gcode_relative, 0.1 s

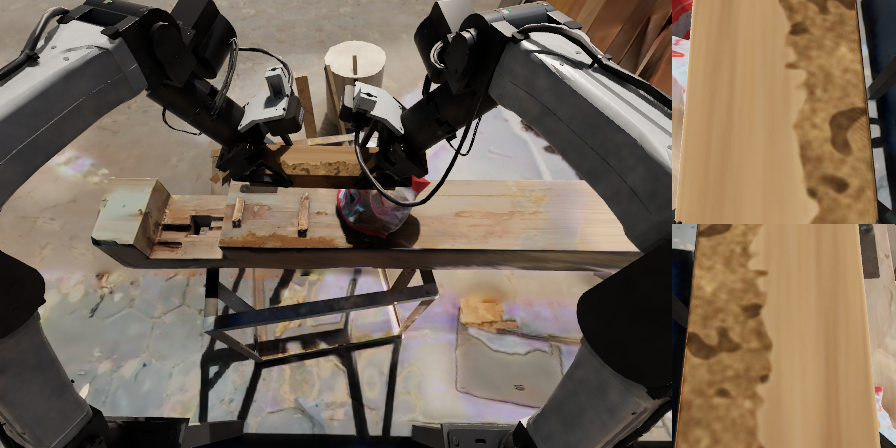R 369 -70 214, 0 66 -75, 100 -3 -2, 56. L 373 45 213, -4 -66 -75, -100 4 2, 57. Camera 53 -39 585, 50 2 -86, 2 -100 -1

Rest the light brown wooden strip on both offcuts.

T1 G91 G1 X0.0 Y0.0 Z0.0 A0.0 B0.0 C0.0 S21.4
T2 G91 G1 X0.0 Y0.0 Z0.0 A0.0 B0.0 C0.0 S15.0
